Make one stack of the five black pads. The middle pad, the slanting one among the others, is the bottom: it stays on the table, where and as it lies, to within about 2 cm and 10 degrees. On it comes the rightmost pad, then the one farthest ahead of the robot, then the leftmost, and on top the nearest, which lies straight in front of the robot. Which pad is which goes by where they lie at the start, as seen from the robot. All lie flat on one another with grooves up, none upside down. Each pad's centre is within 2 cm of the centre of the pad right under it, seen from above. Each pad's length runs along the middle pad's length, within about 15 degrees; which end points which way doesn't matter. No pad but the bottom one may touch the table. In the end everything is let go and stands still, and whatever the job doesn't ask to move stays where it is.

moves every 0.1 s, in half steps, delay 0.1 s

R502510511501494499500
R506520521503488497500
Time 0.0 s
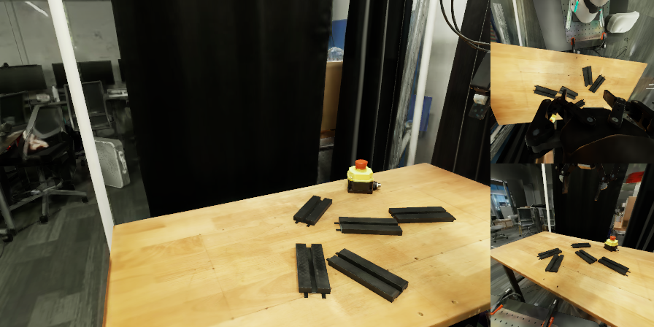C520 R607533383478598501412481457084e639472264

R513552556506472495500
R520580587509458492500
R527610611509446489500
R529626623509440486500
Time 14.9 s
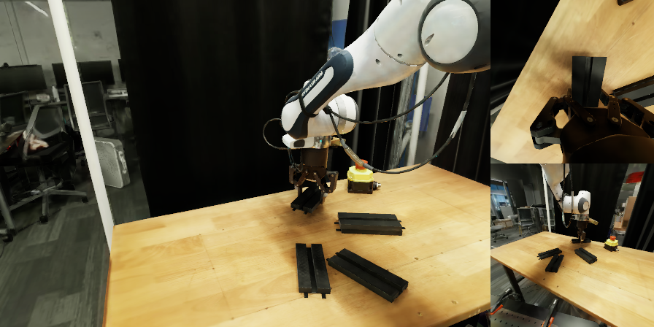C520 R546603456497600501583503444064e583489352

R571480448496556493490
R591492433496574493490
R595492426497584494490
R595490423500588497490
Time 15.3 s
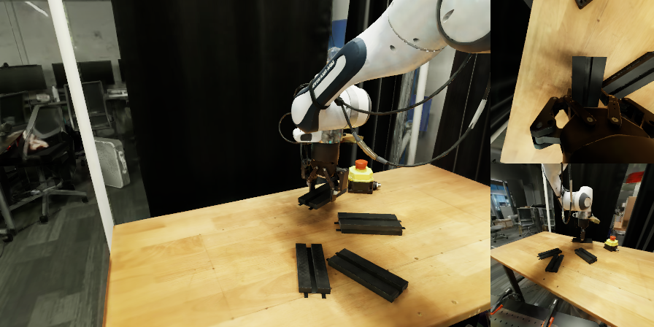C520 R556602450500600499560500420064e586483347

R592488420501592499490
R588486419501592499490
R587486417501592501490
R575492428501580501490
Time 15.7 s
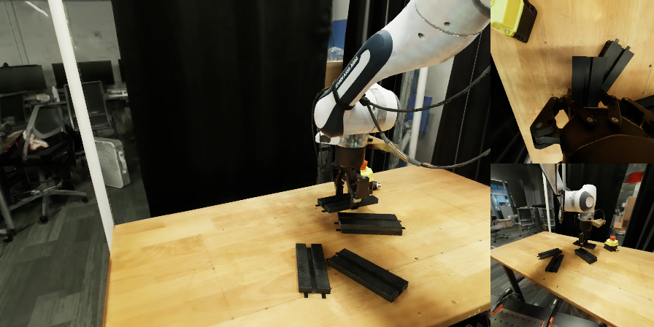C520 R571602439501600499518499402064e591476340

R563498439501570501490
R540508461503548500490
R521516478503528500490
R506514492503514500490
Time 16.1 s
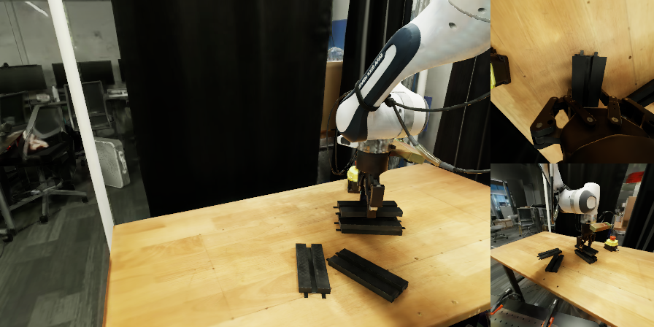C520 R579604431500600499489499401064e594472335

R500510500501508499490
R498504507
R500500511
R499498514
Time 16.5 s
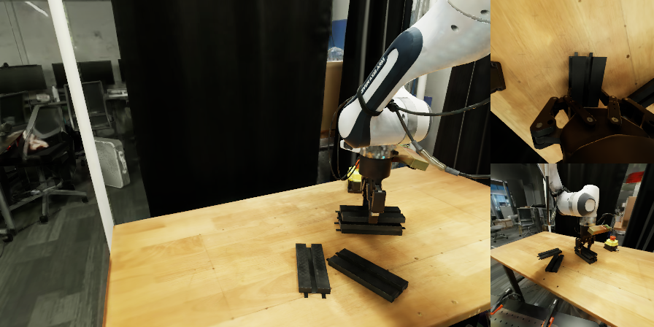C520 R579606430500600499487499401064e594472335

R499498514
R499498514
R499498514
R501498513
R501498513
R501500510
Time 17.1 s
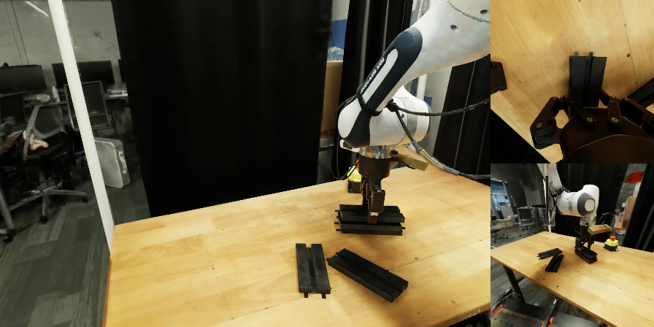C520 R579605431500600500486500401064e594472335

R500500508
R500502506
hold
hold
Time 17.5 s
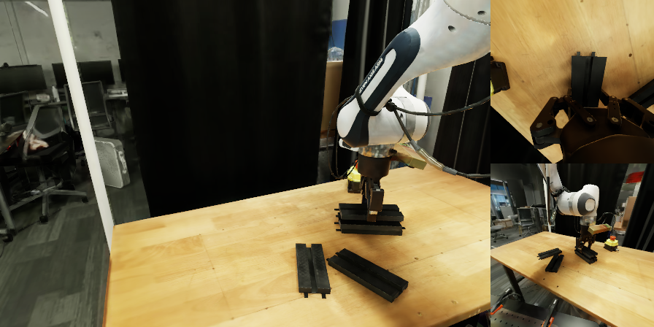C520 R579605432500600500486500401064e593472335

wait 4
R502498496
R502498496
R502498496
hold
hold
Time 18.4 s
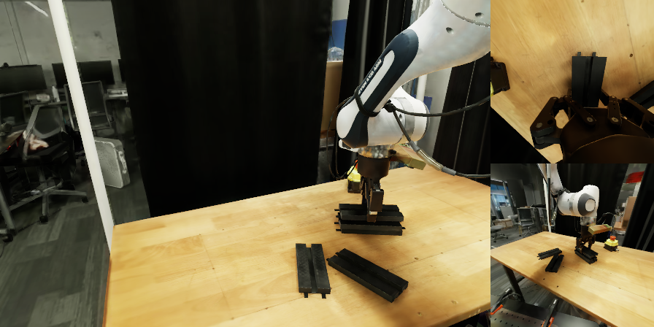C520 R579606432501600500486500401064e593472336

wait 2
R500508503501500501490
R501520504
R501524504
R503528506
R503526506
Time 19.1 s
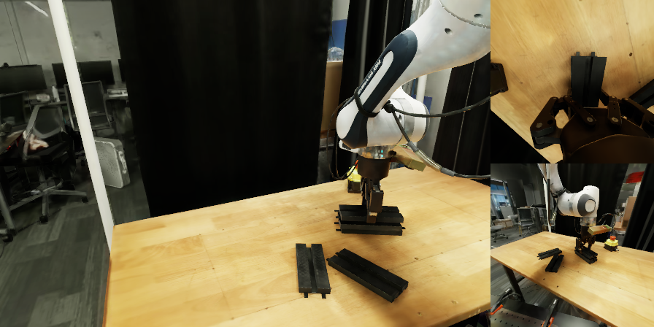C520 R579607431500600499484499401064e593473336

R501524510506496500490
R501516510506496500520
R500512508504494502520
R500506506504494502520
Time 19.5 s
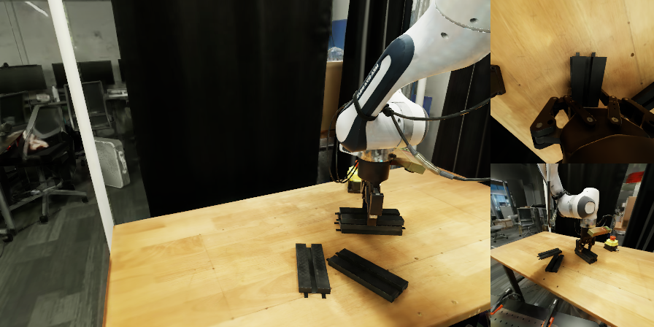C520 R579608431501600499484499401070e592473337

R500504503504494502514
R500490503503496500506
R501476501
R491460490501506501500
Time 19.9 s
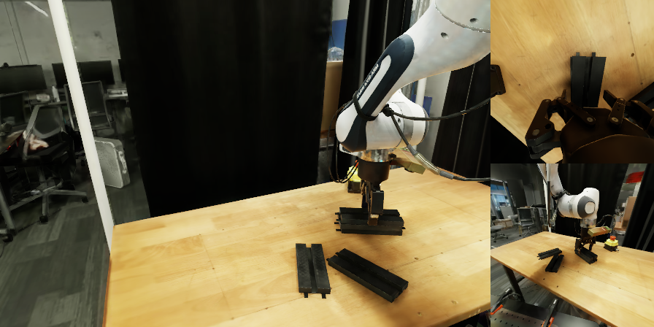C520 R579608432500600499484499401084e593473336

R482448478501516501500
R457456450500540500500
R435472427501560499500
R419488403500576497500
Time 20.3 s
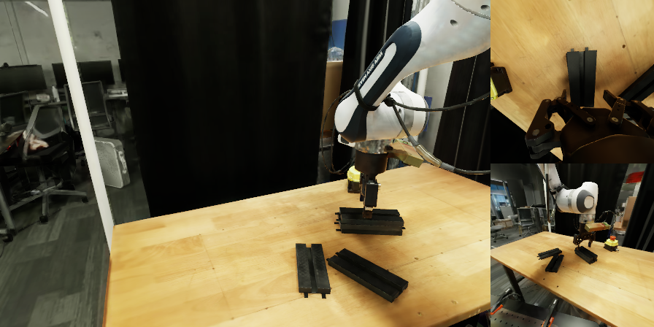C520 R573601429499600500467499406084e594470332

R414498392500582497500
R417500392501586499500
R419500398504588499500
R422500401504588499500
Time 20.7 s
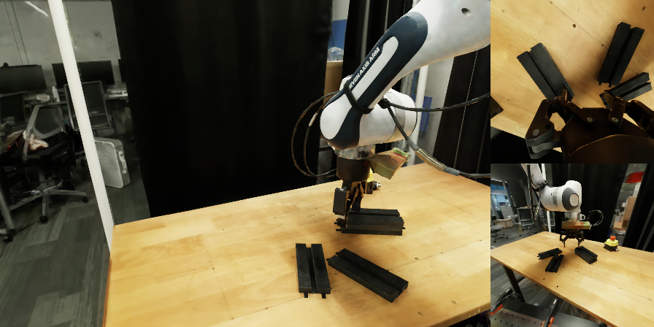C520 R558601414500600497430498429084e594468325

R421498402506590500500
R419500403506590500500
R419500403506590500500
R420514408506584500500
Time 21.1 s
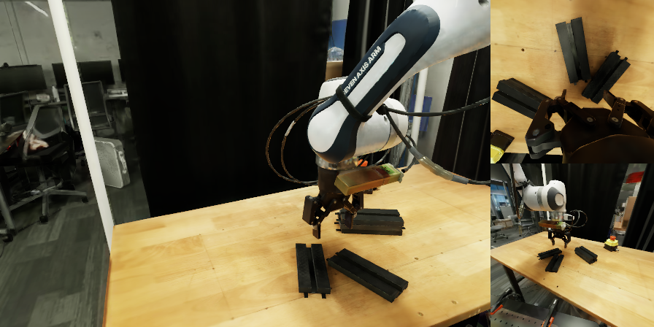C520 R544601400500600497405500470084e594466319

R424526412506580500500
R445540434506562500500
R465550453504544499500
R485546478504526499500
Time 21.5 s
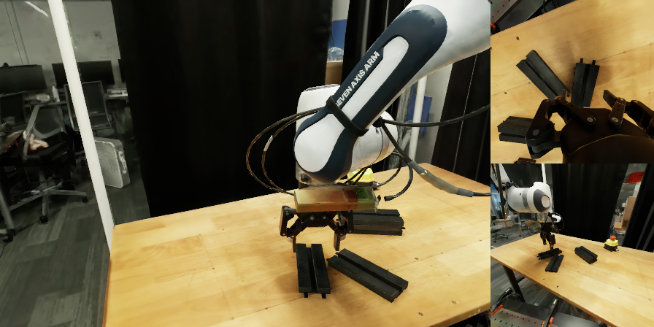C520 R534604388500600498400500504084e592466317

R496542493504514499500
R500530500504506502500
R499522499
R497516497
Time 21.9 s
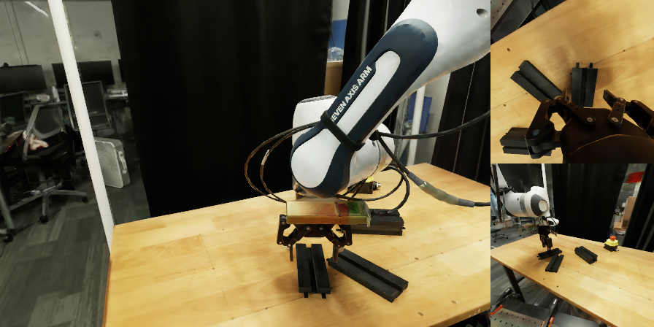C520 R534608387501600499401501510084e590466317

R497512497
R497512497
R500512497
R501510499
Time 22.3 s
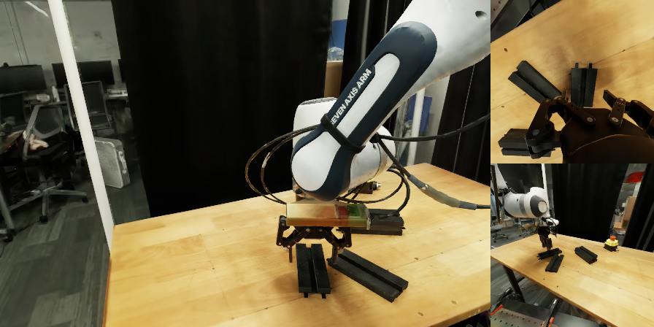C520 R533609387500600500401500510084e590467317

R503506500
hold
hold
hold
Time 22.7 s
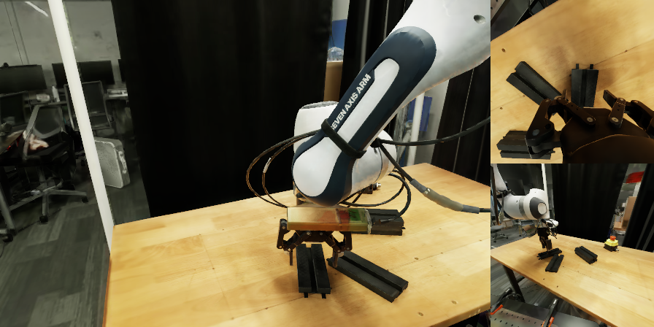C520 R533610386500600500401500510084e589467318

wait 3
R500512503
R500528506
R500538506
R501542507
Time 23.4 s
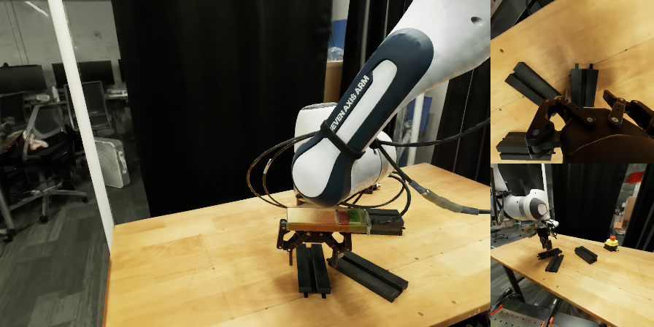C520 R533611387499600500401499512084e588467318

R503532506
R501520507
R498508507
R498502507
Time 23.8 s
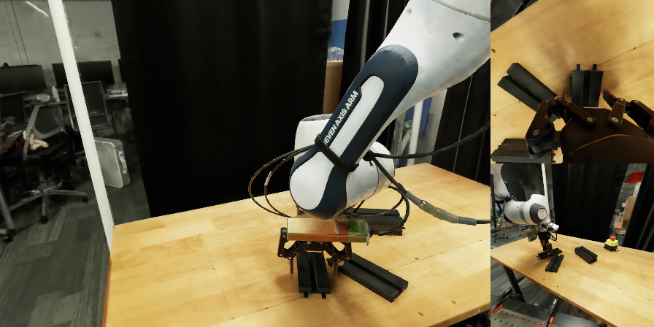C520 R534615387500600500401500512084e585469319

R498500507
R498500507
R497500506499496499460
R497500506499498499460
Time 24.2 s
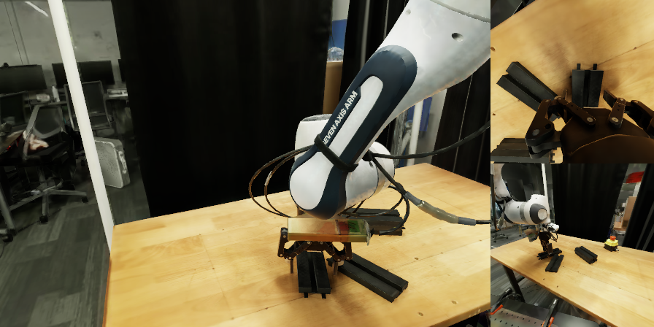C520 R534615387499600500401499511082e585469320

R499502501499500499460
R500502500499500499460
R501486499499500499460
R503472497499500499460
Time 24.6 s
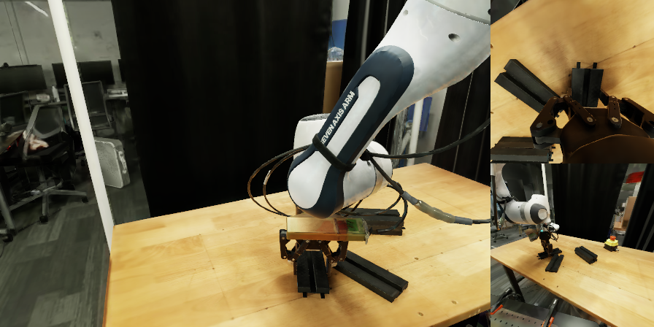C520 R533615388499600500401499510064e585469320

R504434499499498499460
R508396500499496499490
R535384520500478500490
R559384535500460500490
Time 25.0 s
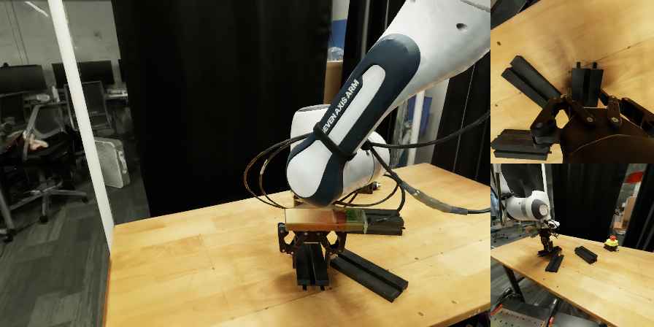C520 R533607390501600500400501506064e589467319

R588418552500438500490
R608450567500424500490
R614474574500416500490
R614488577501412499490
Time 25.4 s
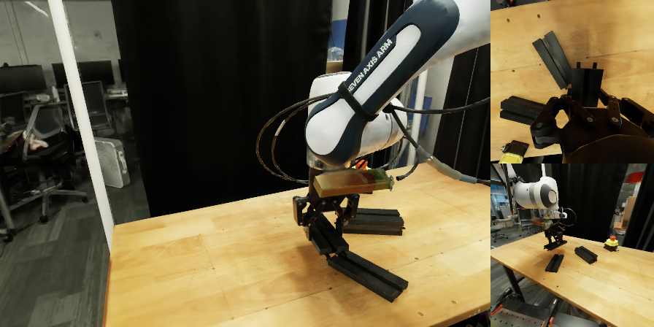C520 R546598400499600500404499471064e598464318

R609492577500410497490
R604492578499408499490
R600496582499408499490
R600498588499410499490
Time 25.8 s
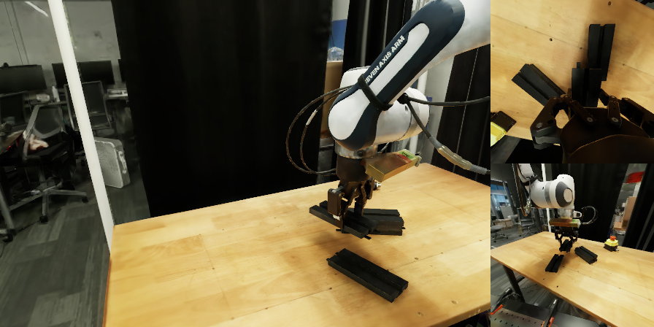C520 R563597412499600500428500430064e600465321

R600500588499410499490
R598500589500410497490
R586506579500422497490
R572510569500432497490
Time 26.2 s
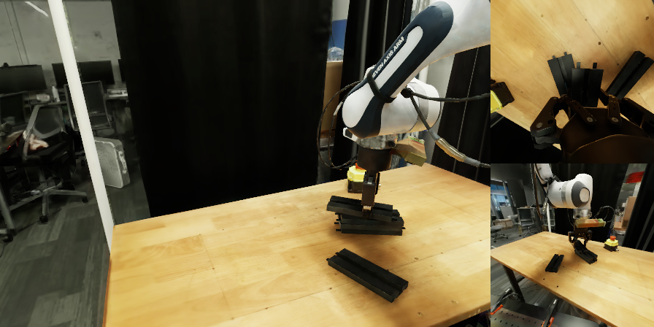C520 R578597425499600500467500406064e599467327

R543520544499456499490
R519528526499474499490
R501524513499486499490
R495518507500494500490
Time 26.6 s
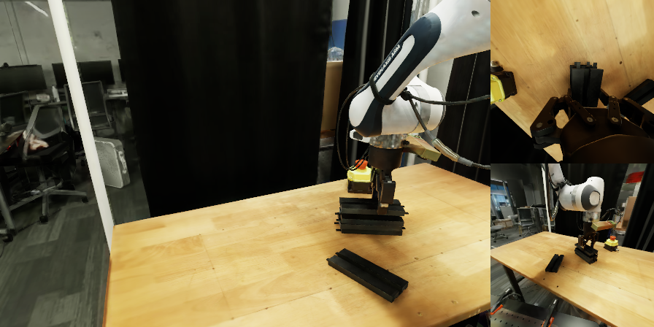C520 R585601430500600499485499401064e597469332

R494506508
R497498508
R500494508
R500492508
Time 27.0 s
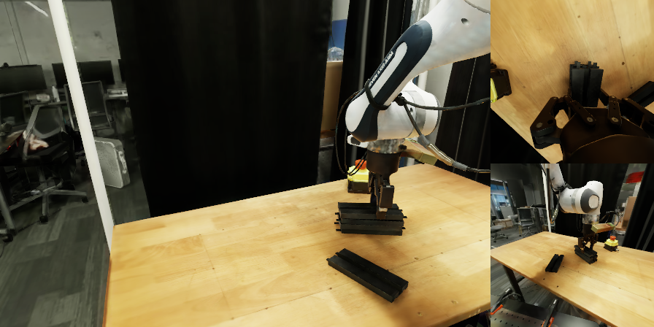C520 R584603430500600498486499401064e596471333

R500492508
R498492507
R498494507
R498496504
R499496501
hold
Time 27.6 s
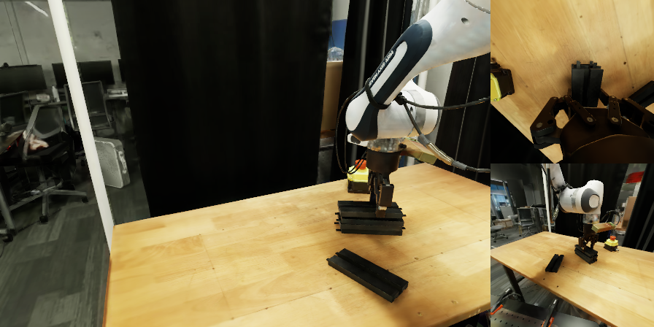C520 R584602431500600500486500401064e596470333

R500498497
R500498497
R499498496
R499498496
R499498496
R500498497
R500498497
R502498496
R502500496
R500500494
R502500496
hold
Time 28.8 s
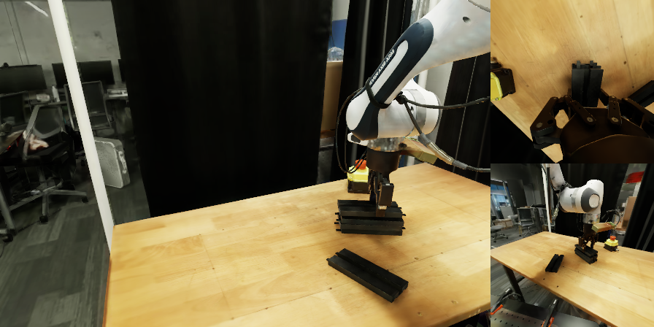C520 R584602431500600500486500401064e596470333

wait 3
R498510504
R495518507503500500490
R497520508
R498522507
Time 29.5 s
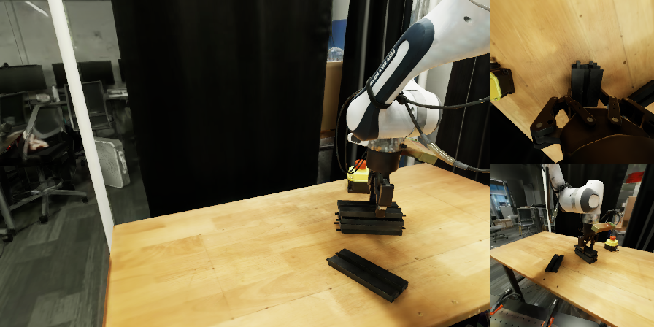C520 R583602431499600501486501401064e597470333

R500516506501500499520
R501512507499500499520
R501508507499500499520
R501504504499500499514
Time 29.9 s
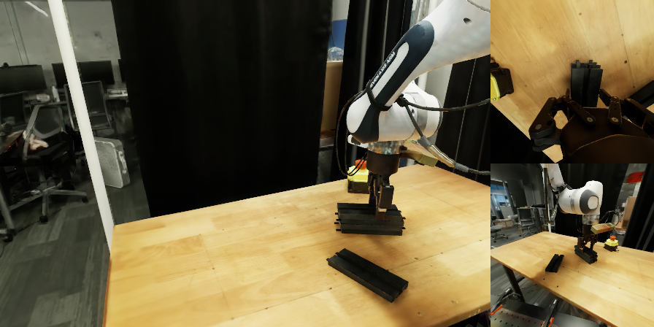C520 R583603431499600501486501401077e597470333

R501490504497500497506
R503478503
R494466484497508497500
R483458464497518497500
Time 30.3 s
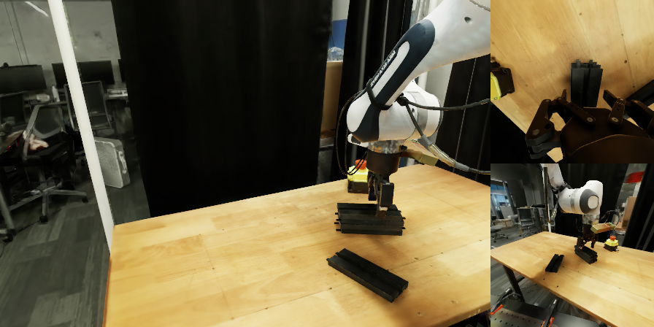C520 R583601431499600501485501401084e598469331

R460468415496540498500
R439480369496558498500
R428496333496570498500
R423504318499576499500
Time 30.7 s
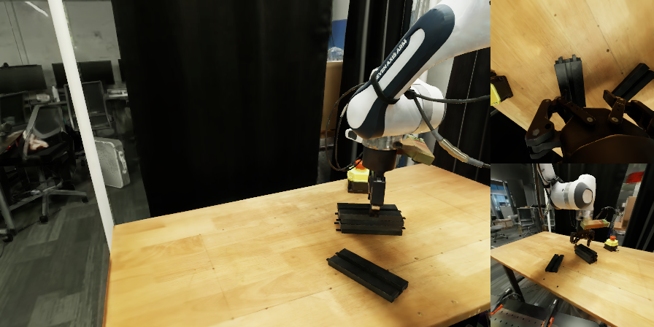C520 R575598418500600500460500408084e602466324

R425524324500576500500
R429544331501576501500
R450556372501558501500
R468562410501542499500
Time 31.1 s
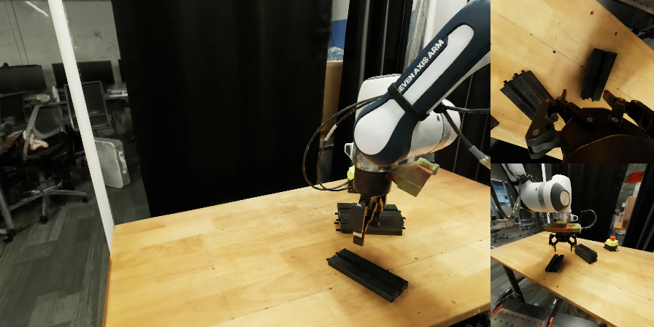C520 R563603392499600499429499429084e608462315

R489548456501526499500
R499536484500514497500
R501524501500508497500
R501518507
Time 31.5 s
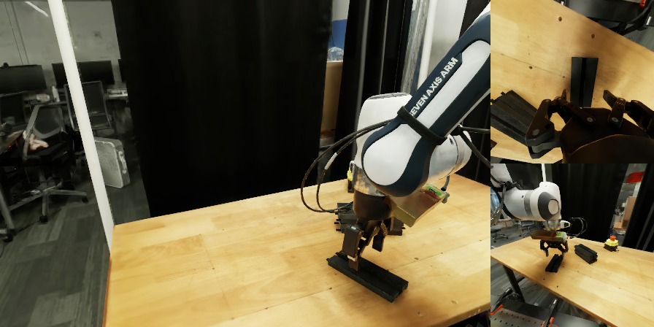C520 R561607386499600500423499436084e608462313

R500516508
R501516507
R500516506
R500516506
R500514506
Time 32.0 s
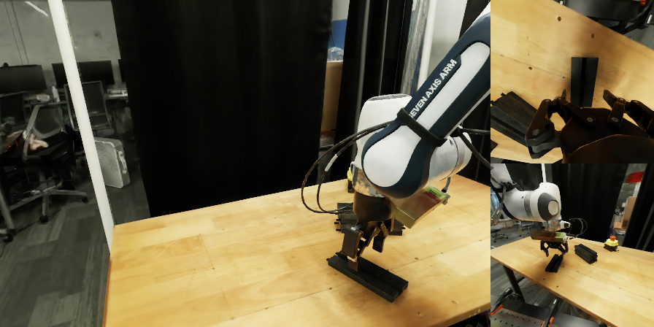C520 R561608386499600500422499437084e607462314

R498510507
R497504508
R498500507
R500498506
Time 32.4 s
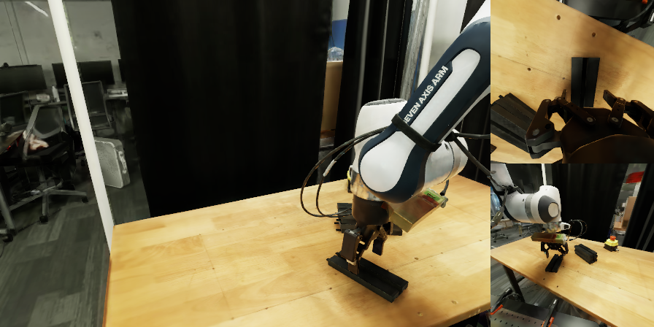C520 R561610387500600500422500437084e605463315

hold
hold
hold
R500498497
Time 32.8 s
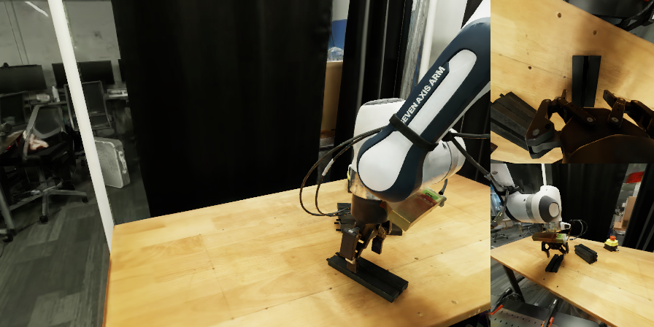C520 R561610387500600500422500438084e605463316

R500498497
R500498497
R500498497
R500498497
R500498497
R500514494
R500530494
R500538494
R501544499
R501536501
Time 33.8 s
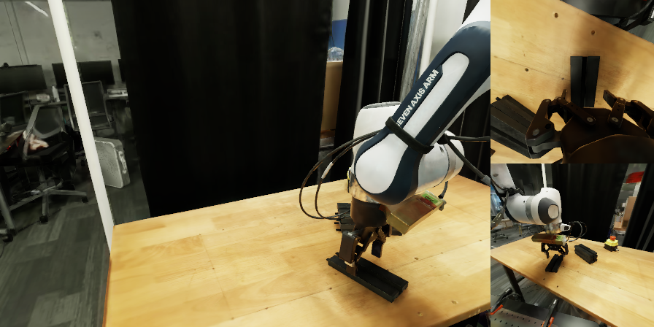C520 R561612386500600499421499439084e603463317

R501526501
R500516503
R497508503
R497506503
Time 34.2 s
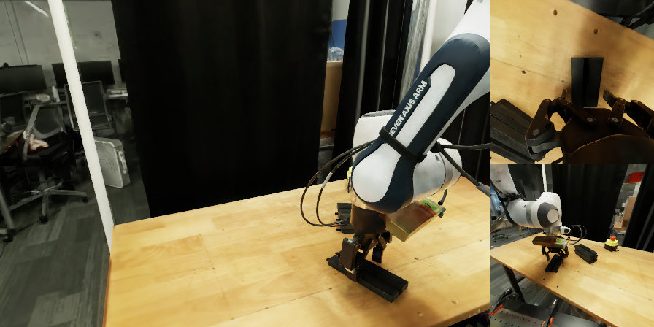C520 R562615386501600499421500439084e600464318

R497506503
R499506501503496500460
R500506500500498500460
R503504500500498500460
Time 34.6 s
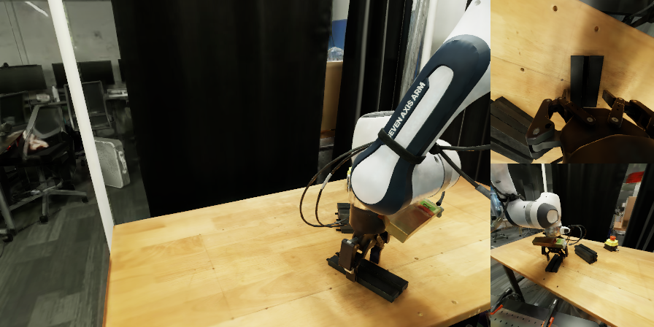C520 R561615386500600500422500437073e600464318

R504500502500500500460
R504484502500500500460
R504470502500500500460
R511430517500492500460
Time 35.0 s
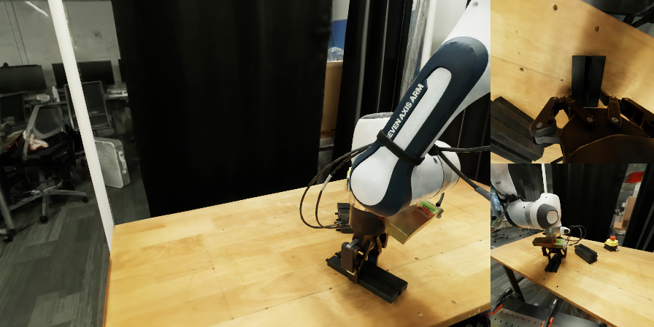C520 R561616387500600500422500437064e601464318

R516392532500484500490
R532368574499466501490
R549358607499450501490
R565390633499438501490
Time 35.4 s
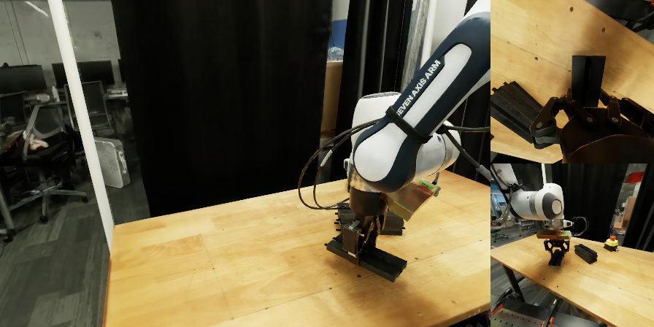C520 R563602395499600501432500426064e606463316

R573426645499432499490
R569464646497430494490
R563488648496430493490
R550508634496438493490
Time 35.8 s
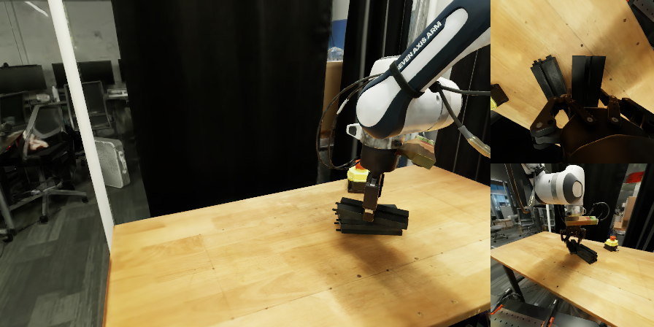C520 R574592416497600502462501407064e607464319

R542518622496446493490
R526526585496464493490
R513530553495478494490
R502522526494488497490
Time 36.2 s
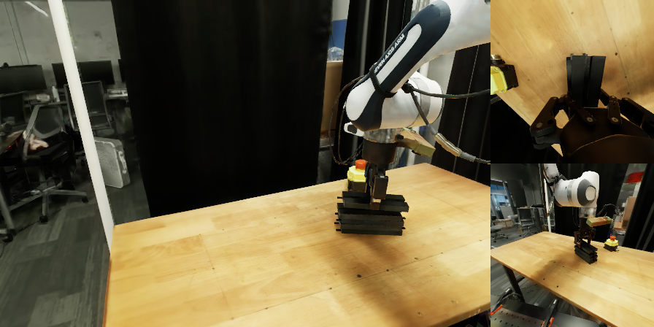C520 R580597430499600502484502401064e599468328

R495510513496494498490
R494498508
R494488508
R494484508
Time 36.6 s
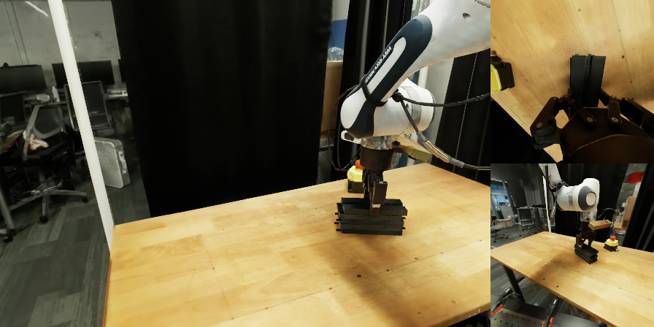C520 R579600431500600500486501401064e596470332

R497484508
R495486507
R498488504
R497492500
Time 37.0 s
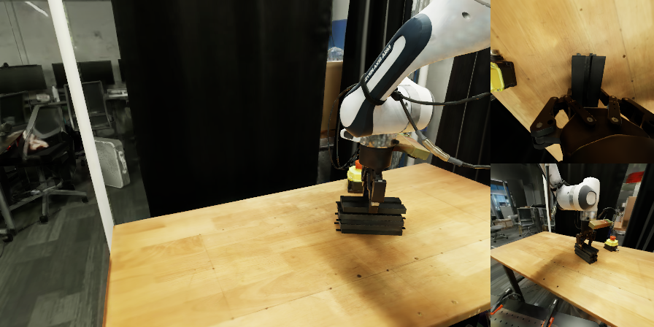C520 R579599432500600501486501401064e596470332

R499494499
hold
hold
hold
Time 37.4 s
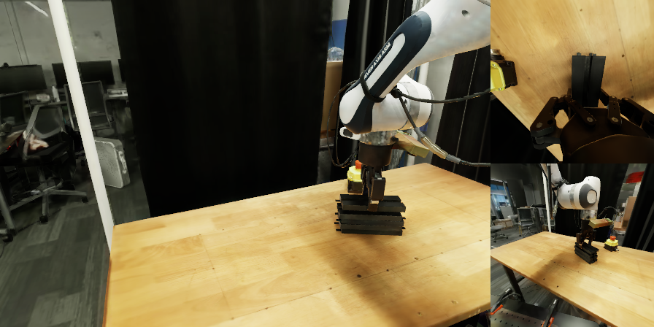C520 R579598432500600500486500401064e596470332

hold
R500510503
R498520504503500500490
R500522506
R501522507
R501516507504500499520
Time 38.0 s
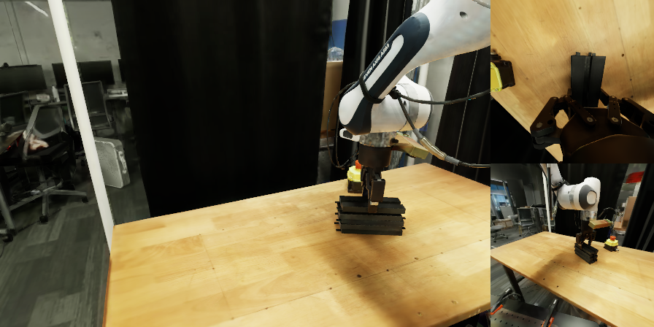C520 R578600431500600499486499401064e596470332

R501508507504500499520
R501502507504500499520
R503498506503500500514
R504486504503500500506
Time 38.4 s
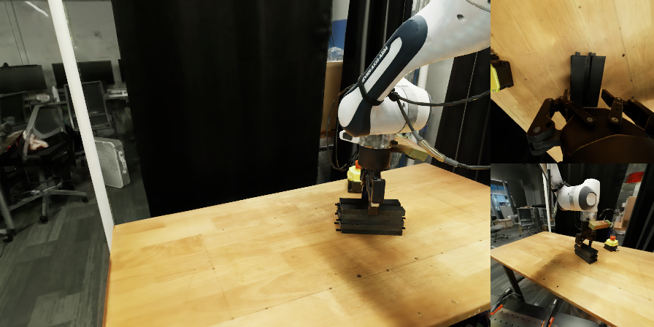C520 R578600431500600499486499401084e595470333

R503476503
R503446500
R503418497
R507398496
